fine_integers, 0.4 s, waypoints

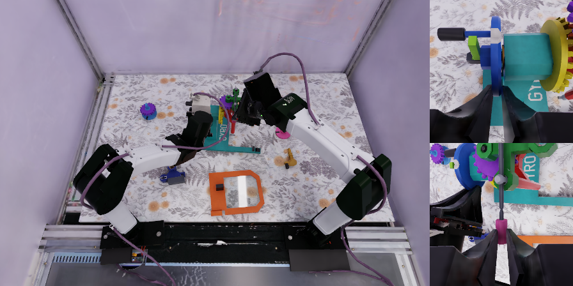R 332 -41 249, 62 34 -71, -6 -88 -47, 12. L 387 76 152, 93 -8 -37, -9 -100 -1, 9. Camera -194 15 965, 51 2 -86, 1 -100 -1
33246,-4140,24900,-25345,3014,-8684,1227,38741,7632,15204,25565,-1195,17420,895

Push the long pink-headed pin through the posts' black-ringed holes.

33671,-4303,25105,-25471,3172,-8456,0,38735,7639,15193,25567,-1197,17421,0
